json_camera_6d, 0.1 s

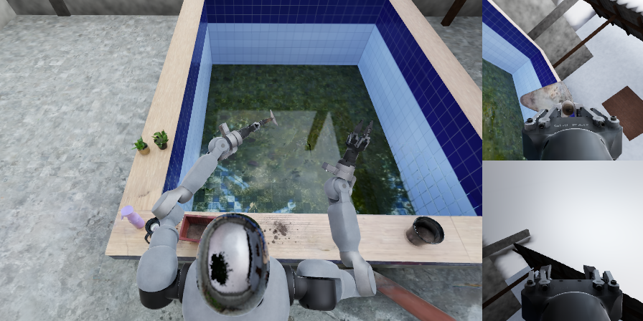R 500 -154 1010, 36 -92 -16, 14 22 -96, 58. L 117 -203 1298, 74 -50 45, 46 -11 -88, 22. Camera 1330, -1 -56 -83
{"right": {"position": [0.500, -0.154, 1.010], "rotation": [-0.924, -0.321, -0.209, 0.140, 0.225, -0.964], "gripper": 0.058}, "left": {"position": [0.117, -0.203, 1.298], "rotation": [-0.488, -0.861, -0.142, 0.458, -0.114, -0.882], "gripper": 0.022}}

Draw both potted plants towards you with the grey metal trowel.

{"right": {"position": [0.500, -0.154, 1.010], "rotation": [-0.924, -0.322, -0.209, 0.139, 0.226, -0.964], "gripper": 0.058}, "left": {"position": [0.004, -0.205, 1.400], "rotation": [-0.528, -0.800, -0.286, 0.685, -0.202, -0.700], "gripper": 0.000}}
